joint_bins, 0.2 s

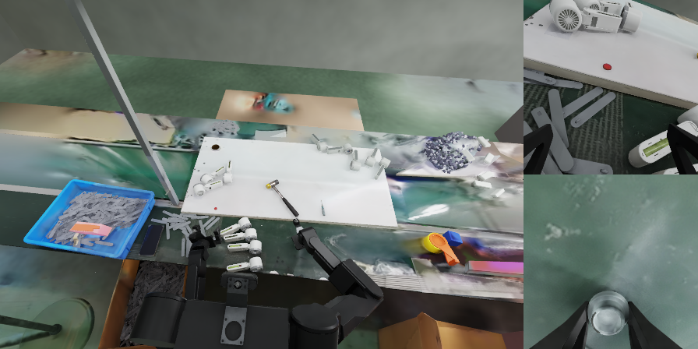R joints -35 40 56 -91 -51 -16 76, 432 -236 -3, 14 3 -99, 42 -91 3, 32. L joints -5 1 6 105 15 2 -34, 438 227 56, 92 -2 -38, 10 -96 28, 99. Camera -66 -61 1167, 62 4 -78, 8 -100 2

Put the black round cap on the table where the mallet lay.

126 129 131 127 126 126 126 31 128 128 128 128 128 128 128 251
